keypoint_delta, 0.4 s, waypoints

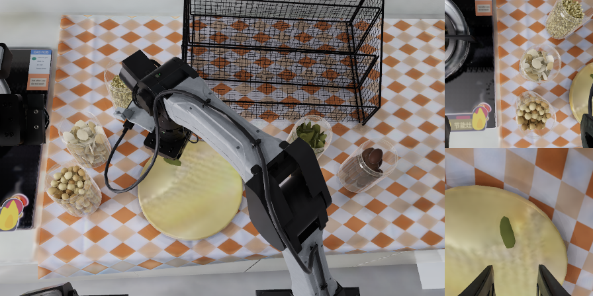R -41 787 316, 0 100 0, 42 0 91, 34. L -272 579 268, 1 90 44, 100 -2 3, 97. Camera 878, 7 93 37, 100 -7 0

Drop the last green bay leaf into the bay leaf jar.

R494522498504500491504500501 L500500500505499501496499500
